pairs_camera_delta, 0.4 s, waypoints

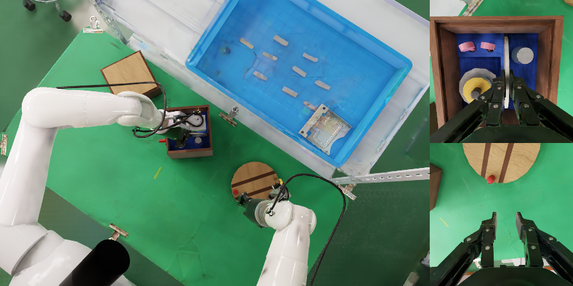R 91 206 1334, -19 8 98, 55 84 4, 29. L -90 -30 1433, 28 13 95, 8 98 -16, 5. Camera 1539, 0 -16 -99

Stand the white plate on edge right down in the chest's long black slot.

R: position x=+0 y=+0 z=+0 grip=+1 | L: position x=+0 y=+1 z=+8 grip=-5
